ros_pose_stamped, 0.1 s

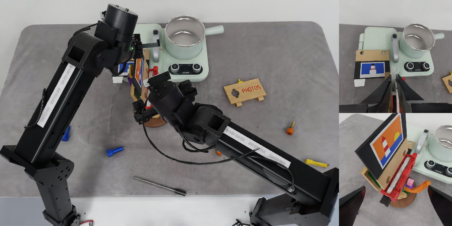R 319 17 273, 69 36 -63, 44 -90 -2, 90. L 447 80 327, 70 -15 -70, -3 -98 18, 5. Camera -12 -12 873, 42 -1 -91, -1 -100 0
right_pose: {position: {x: 0.3186, y: 0.0171, z: 0.2731}, orientation: {x: -0.879, y: -0.199, z: -0.419, w: 0.107}}
right_gripper: {position: 0.0900}
left_pose: {position: {x: 0.4475, y: 0.0805, z: 0.3274}, orientation: {x: 0.920, y: 0.019, z: 0.380, w: 0.091}}
left_gripper: {position: 0.0046}

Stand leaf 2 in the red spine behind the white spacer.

right_pose: {position: {x: 0.3184, y: 0.0170, z: 0.2731}, orientation: {x: -0.879, y: -0.198, z: -0.419, w: 0.108}}
right_gripper: {position: 0.0912}
left_pose: {position: {x: 0.4489, y: 0.0806, z: 0.3218}, orientation: {x: 0.920, y: 0.018, z: 0.381, w: 0.091}}
left_gripper: {position: 0.0000}
